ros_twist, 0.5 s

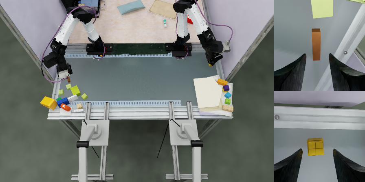R -161 -526 45, -5 -63 -77, -100 -2 8, 56. L -272 505 51, -36 -6 -93, -35 93 7, 41. Camera -1045 17 1318, 45 0 -89, -1 -100 -1

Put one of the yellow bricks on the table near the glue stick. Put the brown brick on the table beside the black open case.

right_twist: {linear: {x: 0.003, y: 0.004, z: -0.035}, angular: {x: 0.08, y: -0.07, z: 0.00}}
right_gripper: {position: 0.056}
left_twist: {linear: {x: 0.002, y: -0.001, z: -0.033}, angular: {x: -0.05, y: -0.05, z: 0.00}}
left_gripper: {position: 0.040}
